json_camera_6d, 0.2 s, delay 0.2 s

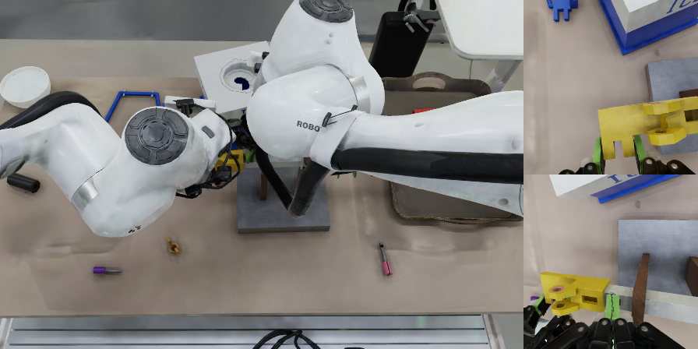R -20 -38 817, -28 49 82, 96 10 27, 0. L -121 15 832, -2 17 98, 100 -1 2, 33. Camera 858, 2 -51 -86
{"right": {"position": [-0.020, -0.038, 0.817], "rotation": [-0.052, -0.865, 0.499, 0.958, 0.098, 0.270], "gripper": 0.000}, "left": {"position": [-0.121, 0.015, 0.832], "rotation": [-0.016, -0.985, 0.175, 1.000, -0.013, 0.019], "gripper": 0.033}}

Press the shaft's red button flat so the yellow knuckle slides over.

{"right": {"position": [-0.020, -0.036, 0.819], "rotation": [-0.053, -0.865, 0.499, 0.958, 0.097, 0.271], "gripper": 0.000}, "left": {"position": [-0.120, 0.015, 0.833], "rotation": [-0.007, -0.987, 0.161, 1.000, -0.006, 0.008], "gripper": 0.000}}
